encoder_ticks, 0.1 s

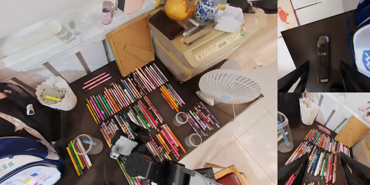R joints 63 65 47 -13 31 -12, 232 39 226, 79 43 -44, 61 -66 44, 70. L joints 114 71 44 -48 5 13, -85 458 78, -3 28 -96, 99 17 2, 69. Camera 144 -2 793, 38 -5 -93, -14 -99 0
2768,2783,2579,1896,2400,1908,70,3344,2850,2545,1506,2103,2198,69

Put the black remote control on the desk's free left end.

2768,2783,2579,1896,2400,1908,70,3341,2841,2559,1476,2091,2194,70
